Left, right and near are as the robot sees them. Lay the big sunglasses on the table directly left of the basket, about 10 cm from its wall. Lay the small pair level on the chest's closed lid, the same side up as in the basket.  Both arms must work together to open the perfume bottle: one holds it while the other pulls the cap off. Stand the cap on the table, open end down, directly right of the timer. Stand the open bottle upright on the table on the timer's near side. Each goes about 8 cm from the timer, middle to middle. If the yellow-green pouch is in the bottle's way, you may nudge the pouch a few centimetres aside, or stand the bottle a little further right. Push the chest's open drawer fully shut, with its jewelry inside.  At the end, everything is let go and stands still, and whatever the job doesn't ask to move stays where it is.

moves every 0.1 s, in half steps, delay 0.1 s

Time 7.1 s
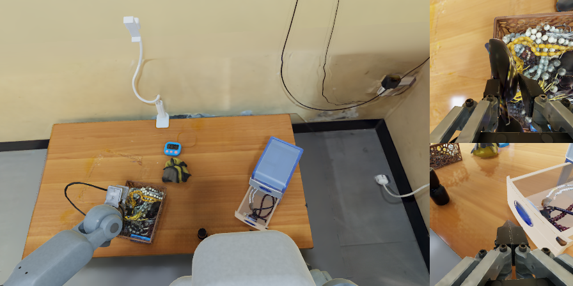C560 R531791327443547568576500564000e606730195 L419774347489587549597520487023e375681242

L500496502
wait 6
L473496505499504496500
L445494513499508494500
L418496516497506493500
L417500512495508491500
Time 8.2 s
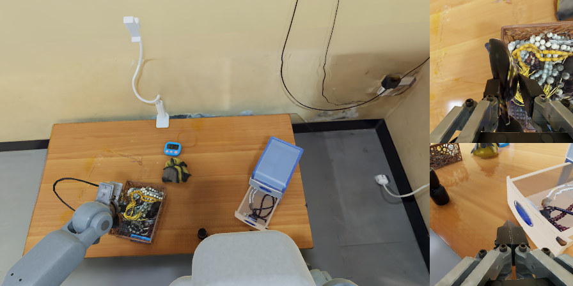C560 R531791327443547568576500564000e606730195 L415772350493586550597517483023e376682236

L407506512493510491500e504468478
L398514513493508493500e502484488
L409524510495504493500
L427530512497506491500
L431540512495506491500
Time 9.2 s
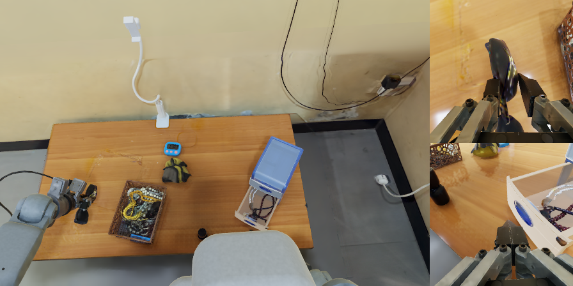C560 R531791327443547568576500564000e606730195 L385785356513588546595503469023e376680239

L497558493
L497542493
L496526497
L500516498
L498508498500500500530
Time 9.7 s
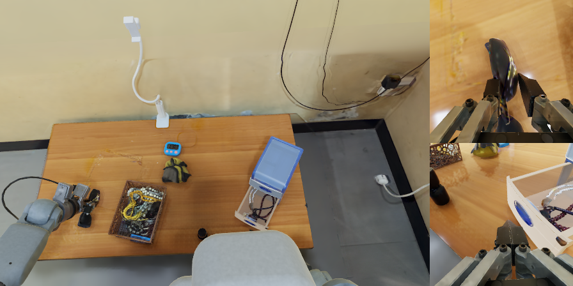C560 R531791327443547568576500564000e606730195 L385795355513588545595502469023e375681244

L500504498500500500530
L498466489500500500522
L495430483500500500506
L494406489
L500406490e508514441
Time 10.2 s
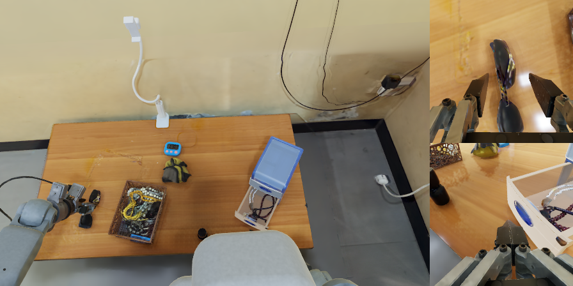C560 R531791327443547568576500564000e606730195 L383787353512589545595502469051e376680239

L503444494e507520463
L506478499e503518482
L506496501
hold
L501504496
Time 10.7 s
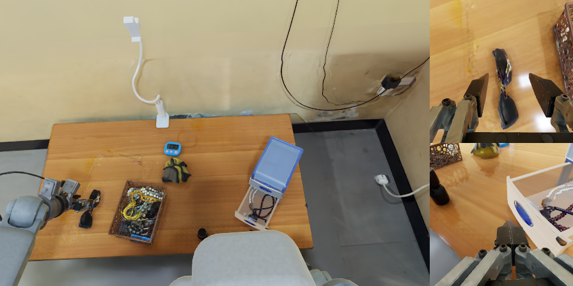C560 R531791327443547568576500564000e606730195 L383777352512588546595503469051e377682232

L501504496
L501504496
hold
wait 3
R506500513 L522500500498516500500
R512500526 L543500497498530502500
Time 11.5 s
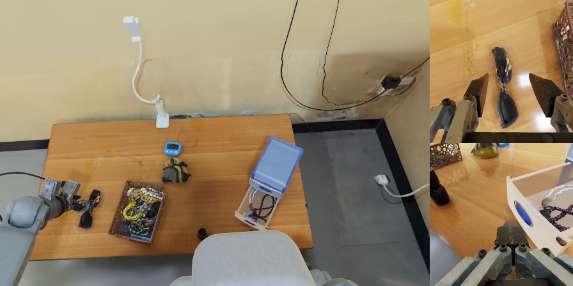C560 R531791327443547568577500564000e606731196 L384778351514589545594502467051e377682232

R518500538 L550496505500536502500
R519502540500502498500 L554496503500536502500
R526502549500512498500 L552496503500536502500
R529498554500520500500 L552496503500536502500
R530498558500524500500 L552496503500536502500
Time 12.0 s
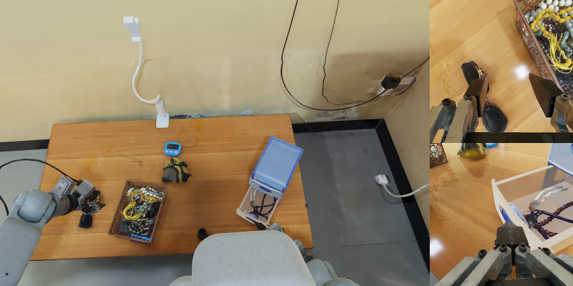C560 R536791337447547570580500560000e604736201 L397778350525590537579503439051e376681237

R530498560500524500500 L554494503500536502500
R530498560502524500500 L552496503500536502500
R528498558502522500500 L554496503500538502500
R527498553500522500500e489528529 L552496503500536502500
R526498551500522500500e496526532 L550496505500536502500
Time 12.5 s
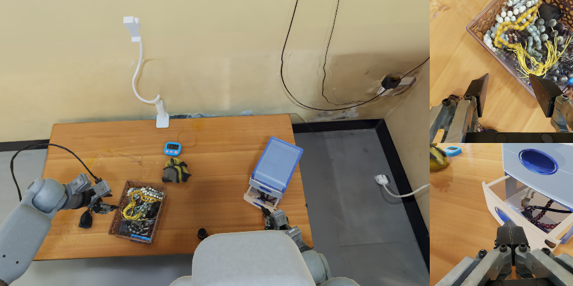C560 R545791353465547581592500539000e596745205 L412778349535591524551503414051e375680247

R515498539500512500500 L550496505500536502500
R511498530 L552494505500536502500
R512500524e528506527 L550496503500536502500
R513500520e534502526 L550496503499536504500
R508500512 L551498501497536504500
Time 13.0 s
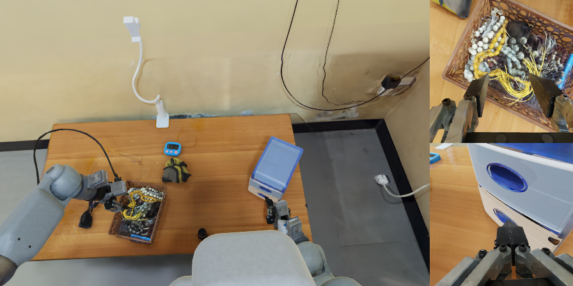C560 R548791360470547583594501534000e597748211 L424777348538592512524503403051e376679257

R503498507 L553498501498536502500
R485486481500488500500 L548498502500534502500
R469474458500474500500 L544498502500532502500
R474474461502478500500e552466493 L532498502500522502500
R463476479506482501514 L530500501500522502500
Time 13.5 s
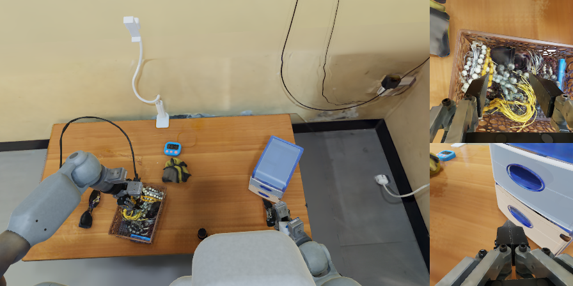C560 R544789355461547579590501544000e604746212 L436777348538592499494501400051e378678269

R440476483506480503509 L538500501498530502500
R447478489505484505507 L534498504500524500500
R447480501507486505512 L511498504500508500500
R435484509509486506512
R429484512509484508509
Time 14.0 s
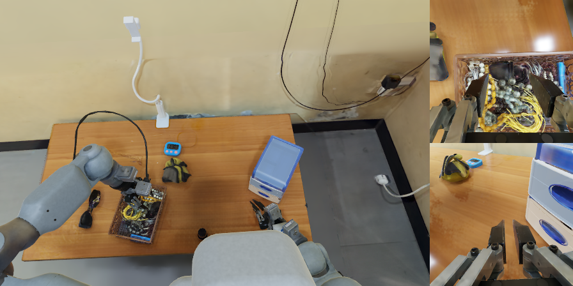C560 R532784353449542575583501556014e608745215 L442777347537593492478500403051e380678276

R429486510507484507516 L501500504
R429486512509486508514 L501500504e503488507
R427486512509486508510 Le501488504
R427488510507486507516
R429484512509486508514
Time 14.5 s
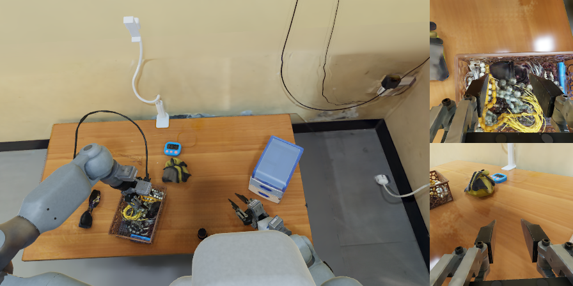C560 R514780356437533570575501566035e605751223 L442777348537593492478500402051e380677277

R435486511509486508510
R458494507506490503500
R466496506504494503514
R465492504503494505514
R467492504503492505509
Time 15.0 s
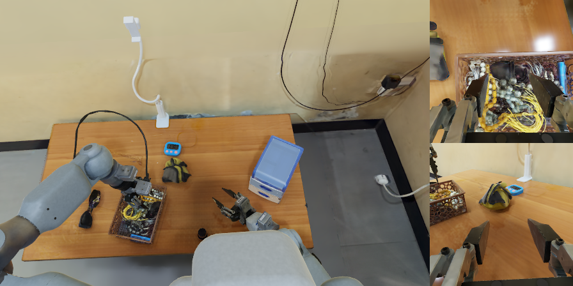C560 R501778358430526566569501573054e602756231 L442777348537593492478500402051e380676277

R475496506504494503500
R479496504504496501500
R482496501502496500500
R483496503502496502500
R483496503
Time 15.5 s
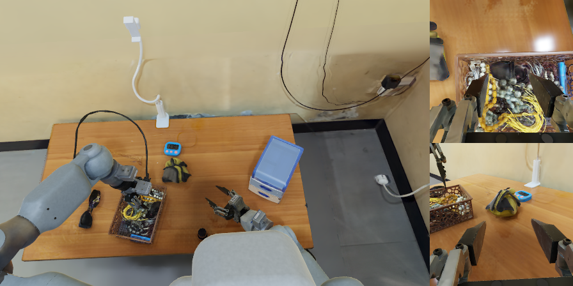C560 R495776358426523564565500576059e600758234 L442777348537593492478500402051e380676277

R484498501502496502500
R486496502 Le502488502
R493500503 Le502488502
Re507500509
Re509498508
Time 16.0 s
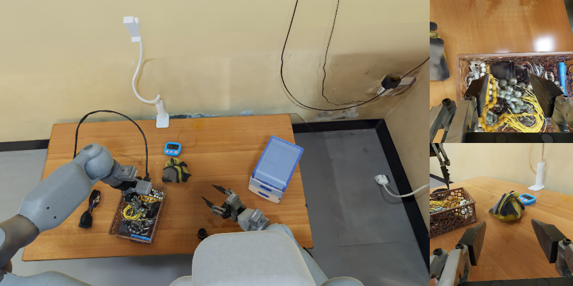C560 R492776359425521563564500577059e599759236 L442777348537593492478500402051e380675278

hold
hold
hold
hold
hold
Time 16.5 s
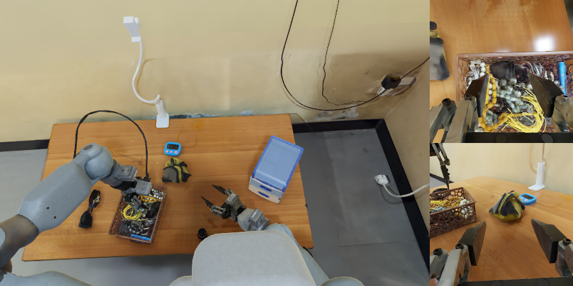C560 R492776359425521562564500577059e599759237 L442777348537593492478500402051e381675278

L506524499
L508546499
L505540493
L503534496500502502500
L504534501
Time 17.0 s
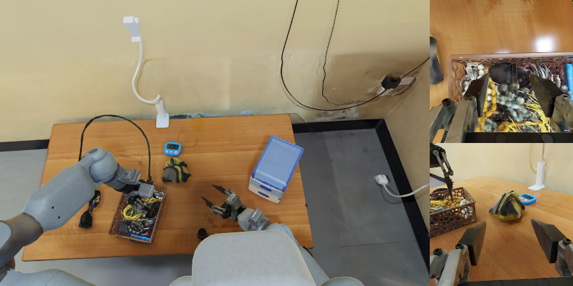C560 R492776359425521562564500577059e600759237 L444783348537593492478501403051e381676280

L505536495
L501526496
L500520498
L498520498
L498520498
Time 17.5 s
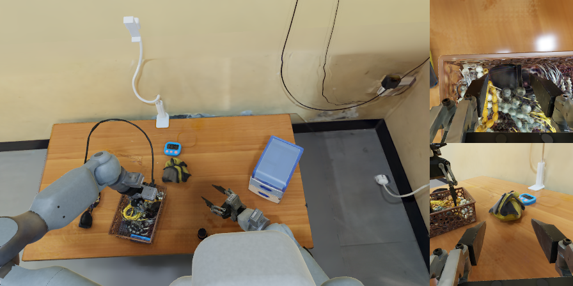C560 R492776359425521562564500577059e600759237 L445790348536593492477501403051e382678282

L498512498
L498510500
L498514500
L498518498
L499518496
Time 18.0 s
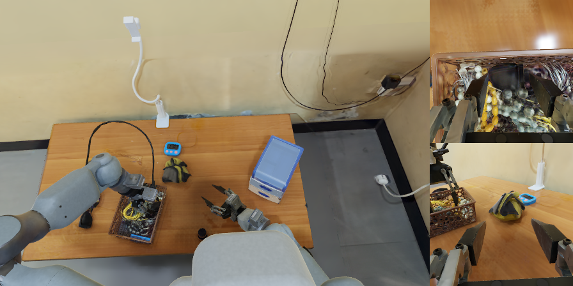C560 R492776359425521562564500577059e600759237 L445792348537593493477501403051e383679283

L499514496
L497510495
hold
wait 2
L500502500500500500494
L500502500500500500494
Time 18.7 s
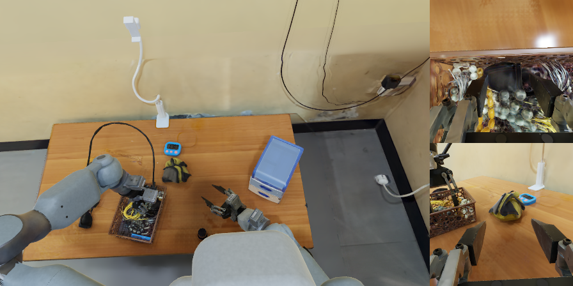C560 R492776359425521562564500577059e600759237 L445794348536593492477501403051e383679284

L500500500500500500488
L500500500500502500488
L500500500500502500488
L500500498500500500488
L500500498498500500488
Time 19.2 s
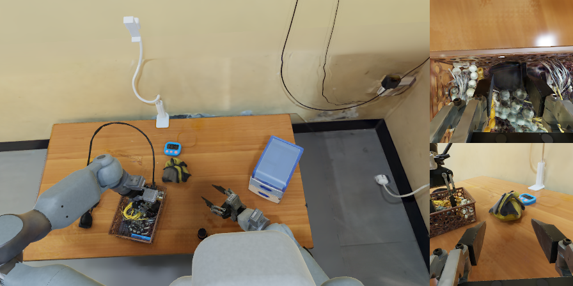C560 R492776359425521562564500577059e600759237 L444794348536593492476501403038e383679284

L500500498498500500494
L500500500500500500494
L502486500500500500494
L500472500500500500504
L502460502
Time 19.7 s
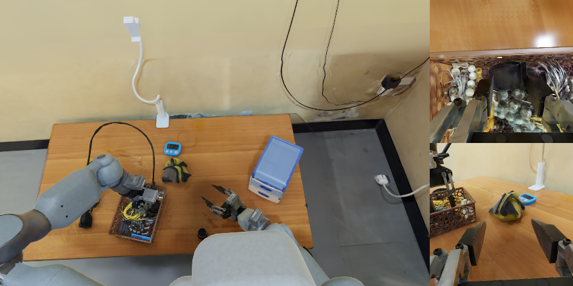C560 R492776359425521562564500577059e600759237 L444792347536593491476500403038e383678283

L502456502
L504432503
L501408504
L505394509
L505392507
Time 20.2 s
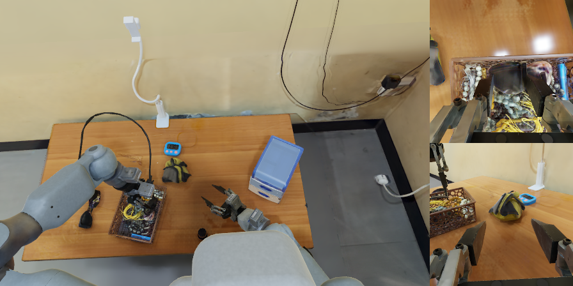C560 R492776359425521562564500577059e600759237 L444777347536593491477499403038e381675279

L503434505
L503476505
hold
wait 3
L527494509500498500500
L555490520500496500500
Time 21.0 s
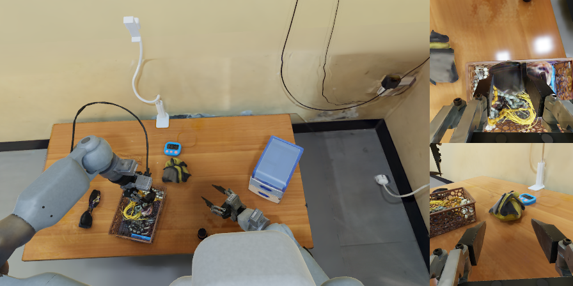C560 R492776359425521562564500577059e600759237 L445766348536593492477500403038e381672277

L571486525500498498500
L569486524500496498500
L569486524
L571486525502498500500
L571486525502496500500e528480548
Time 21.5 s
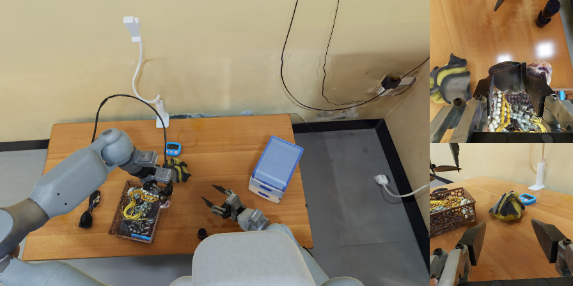C560 R492776359425521562564500577059e600759237 L461763354537593493481500402038e385670287

L569486524e530482548
L565486524500496502500
L566486528
L568486528502496498500
L566486528502496498500
